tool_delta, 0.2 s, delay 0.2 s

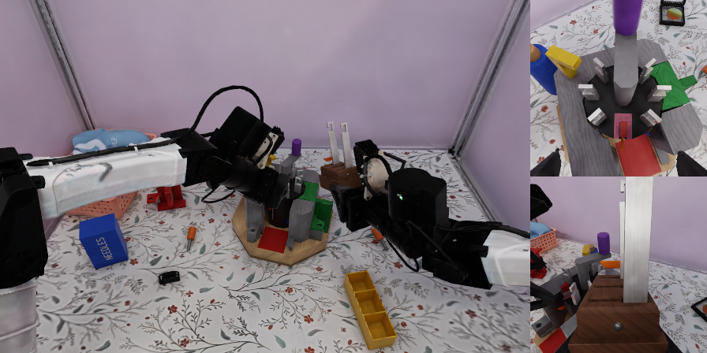R 153 449 496, -37 23 90, 92 -1 38, 52. L 0 492 550, 41 72 57, 81 0 -58, 90. Camera 679, 0 65 76, 100 0 0

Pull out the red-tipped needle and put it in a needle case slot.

R500500500500500500460 L497500503500499500501
